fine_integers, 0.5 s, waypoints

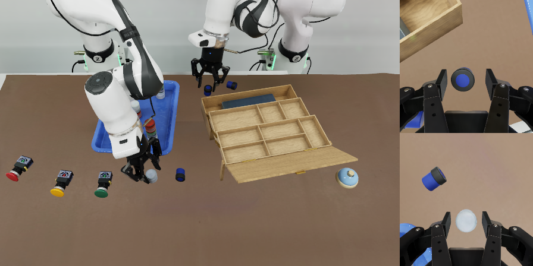R 602 -150 34, 20 28 -94, 81 -58 0, 52. L 242 30 36, 31 -13 -94, -36 -93 1, 53. Camera 1050 -25 873, -58 2 -81, 2 100 1
60195,-15041,3441,-26237,-13463,-4579,5240,24223,3030,3592,29793,-5478,5064,5328

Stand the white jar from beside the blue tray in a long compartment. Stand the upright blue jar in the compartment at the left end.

59834,-15185,3549,-26257,-13477,-4574,5260,24160,3537,3531,29820,-5491,5258,5283
